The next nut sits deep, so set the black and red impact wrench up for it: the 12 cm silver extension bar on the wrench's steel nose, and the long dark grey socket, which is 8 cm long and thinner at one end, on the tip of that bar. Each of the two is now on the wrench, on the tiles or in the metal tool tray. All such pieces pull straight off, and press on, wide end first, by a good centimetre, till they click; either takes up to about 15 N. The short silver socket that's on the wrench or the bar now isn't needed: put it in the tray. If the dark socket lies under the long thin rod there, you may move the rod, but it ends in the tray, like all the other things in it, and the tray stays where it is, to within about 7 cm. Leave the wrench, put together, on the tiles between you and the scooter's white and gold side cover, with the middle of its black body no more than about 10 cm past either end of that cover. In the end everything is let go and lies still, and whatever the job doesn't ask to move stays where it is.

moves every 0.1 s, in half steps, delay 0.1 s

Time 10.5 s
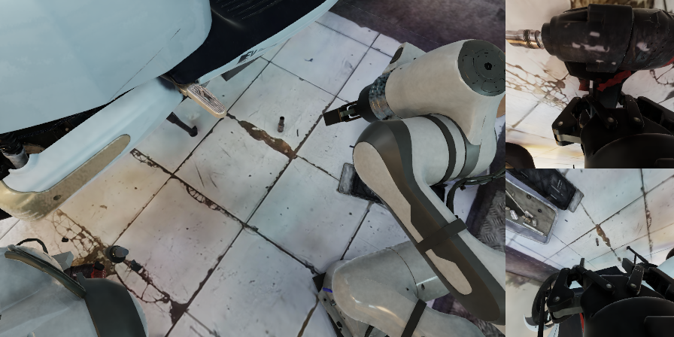C566 R549646350483589541406498465089e588599207 L381731243511596475597496524057e449580236

L471422501496506509490
L480430511498514510490
L487440521498524510490e616552474
L501448535499538508490e616554458
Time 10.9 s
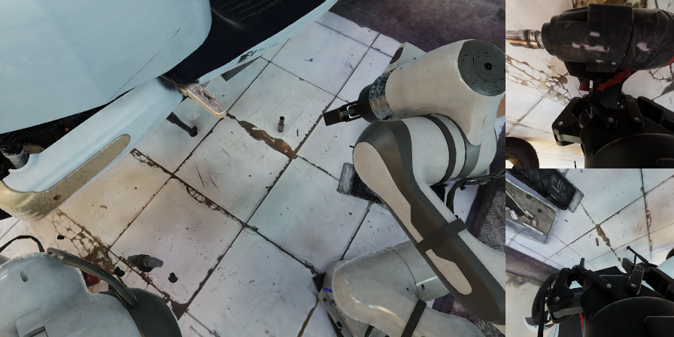C566 R549646350483589541406498465089e588599207 L381726243510596474598496522057e458582233

L513452544499548508490
L519454549498554510490
L522454552500558511490
L523456550500560511490
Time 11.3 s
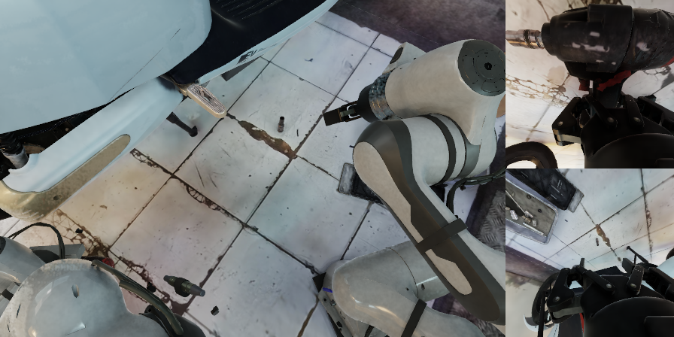C566 R549646350483589541406498465089e588599207 L386724249505596473600496501057e466585228

L524456548500560511490
L524458546501560509490
L525462545501560509490
L527464545501560509490e573552415
